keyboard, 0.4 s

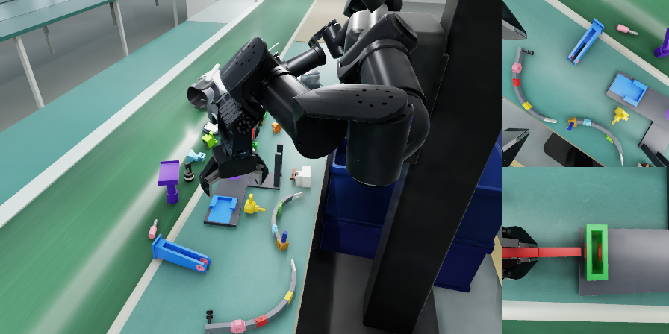R 6 766 1324, -3 98 -19, -99 0 16, 12. L -38 526 651, -4 99 10, 94 0 34, 107. Camera 788, 0 57 82, 100 0 0

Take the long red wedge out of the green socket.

R> d21 r31 s1 e2 x12
